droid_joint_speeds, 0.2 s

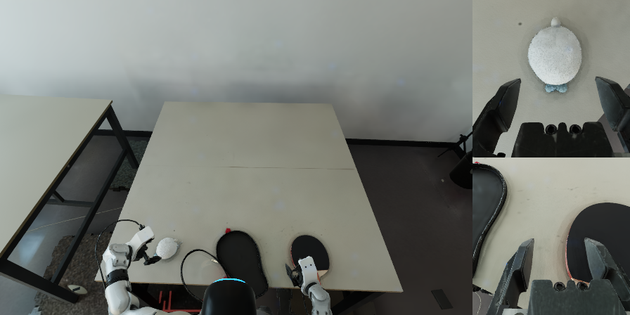R joints 21 -32 -19 -27 25 32 31, 252 -228 55, 84 31 -45, 34 -94 0, 58. L joints -35 78 -31 43 -33 8 -76, 290 322 81, 38 -47 -79, -76 -65 2, 83. Camera -73 -16 1034, 67 1 -74, 1 -100 -1

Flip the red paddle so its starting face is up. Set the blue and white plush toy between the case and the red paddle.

[0.43, 0.19, -0.33, 0.06, 0.05, -0.37, 0.09, 0.31, 0.00, 0.00, 0.00, 0.00, 0.00, 0.00, 0.00, 0.01]
